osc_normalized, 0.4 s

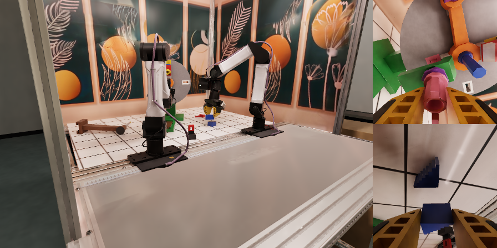R 199 -141 70, -12 25 -96, -96 -28 5, 35. L 352 52 184, 83 -55 1, -17 -24 96, 22. Camera -667 608 328, 80 -54 -26, -55 -83 0

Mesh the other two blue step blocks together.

[0.018, -0.066, -0.024, 0.002, -0.002, 0.001, 0.46, 0.000, 0.000, 0.000, 0.000, 0.000, 0.000, 0.75]
